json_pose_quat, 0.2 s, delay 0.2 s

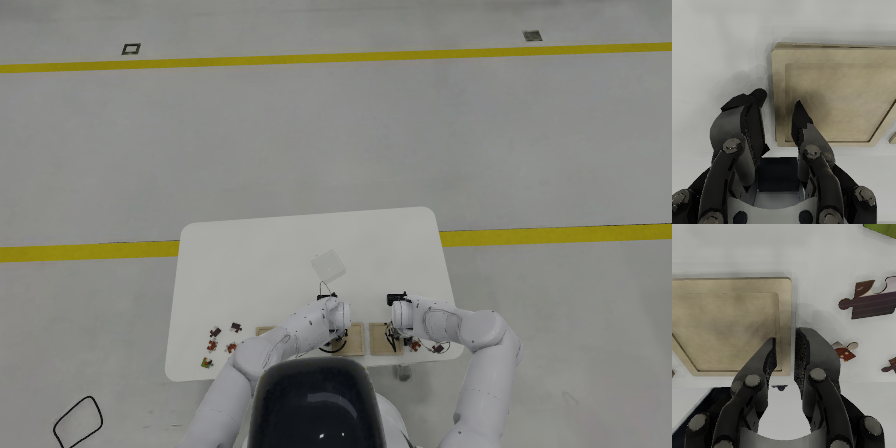R 388 -255 14, 0 0 -100, -5 -100 0, 15. L 401 -26 21, 1 2 -100, -2 -100 -2, 19. Camera 27 -28 1445, 50 -2 -87, -7 -100 -1
{"right": {"position": [0.388, -0.255, 0.014], "rotation": [0.002, 1.000, -0.024, -0.002], "gripper": 0.015}, "left": {"position": [0.401, -0.026, 0.021], "rotation": [0.010, -1.000, 0.010, -0.004], "gripper": 0.019}}

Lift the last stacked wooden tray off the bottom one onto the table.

{"right": {"gripper": 0.016}, "left": {"position": [0.399, -0.026, 0.018], "rotation": [0.008, -1.000, 0.010, -0.002], "gripper": 0.010}}
